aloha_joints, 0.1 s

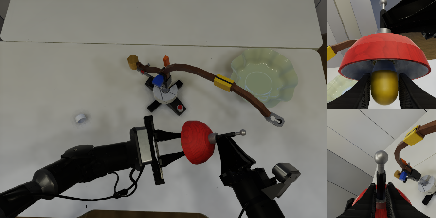R joints 48 55 -27 55 -26 1, 264 -128 322, 89 46 -9, 23 -59 -78, 8. L joints -38 91 -46 52 -48 -22, 269 -51 276, 29 -95 -8, -93 -27 -24, 27. Camera 106 -16 863, 38 3 -93, 9 -100 0
[-0.657, 1.595, -0.805, 0.903, -0.839, -0.379, 0.28, 0.831, 0.953, -0.474, 0.961, -0.455, 0.020, 0.08]

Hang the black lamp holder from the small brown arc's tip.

[-0.661, 1.594, -0.803, 0.898, -0.841, -0.380, 0.16, 0.835, 0.963, -0.483, 0.969, -0.467, 0.023, 0.00]
